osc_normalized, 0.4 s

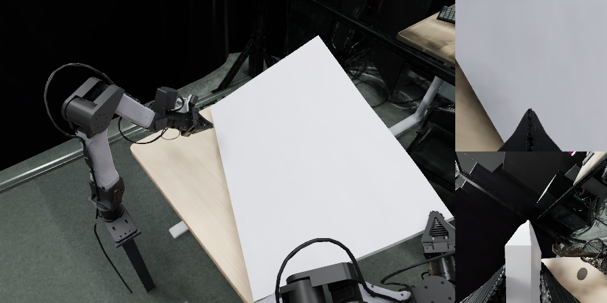R 532 -397 312, 70 70 15, 48 -30 -83, 22. L 417 292 129, 84 -31 -44, 24 -51 83, 0. Camera -49 -412 953, 40 52 -75, 79 -61 0

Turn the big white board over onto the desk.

[-0.026, 0.078, 0.204, -0.062, -0.099, 0.033, 1.00, -0.206, -0.401, 0.131, 0.369, 0.079, -0.288, 1.00]
